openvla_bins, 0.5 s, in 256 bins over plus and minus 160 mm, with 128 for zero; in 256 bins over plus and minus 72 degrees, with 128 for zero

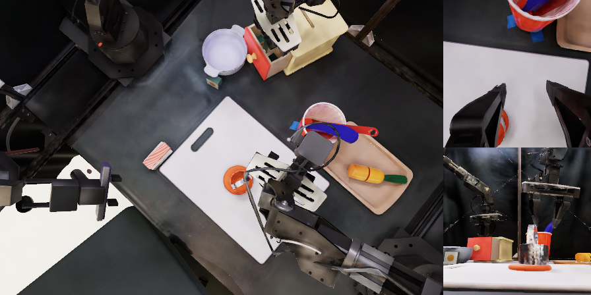R 144 38 587, 28 -31 91, 85 52 -9, 47. L 117 -259 644, 17 4 98, -47 -88 12, 20. Camera 705, -2 -13 -99

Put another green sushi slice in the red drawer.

128 128 128 128 128 128 226 130 128 138 128 128 128 0
